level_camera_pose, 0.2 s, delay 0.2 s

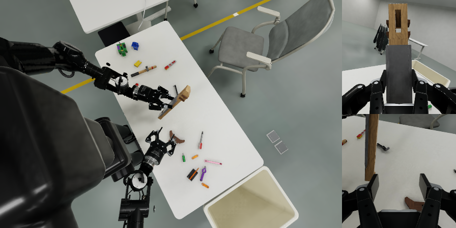R -20 686 71, 39 48 79, 86 11 -50, 65. L 4 621 205, 95 3 -32, -29 -34 -89, 47. Camera 846, 0 97 23, 100 0 0
R495672268539548579586511450065 L501655301595503468471466411047

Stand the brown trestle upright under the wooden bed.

R496681260538562569584508446066 L497659303591517463467477408035
